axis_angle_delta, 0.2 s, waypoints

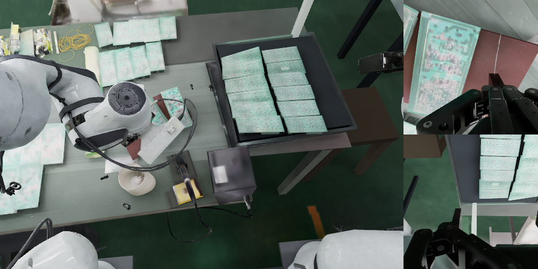R 352 -372 410, 51 -3 -86, 0 100 -4, 88. L 420 179 76, 27 13 -95, -72 69 -11, 0. Camera 16 18 850, 44 -4 -90, -9 -100 0

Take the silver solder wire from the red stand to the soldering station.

right position: -0.2 0.5 -0.3
left position: 0.0 -0.2 0.6; rotation: -0.19 0.09 0.98 0.5; gripper: 0.0
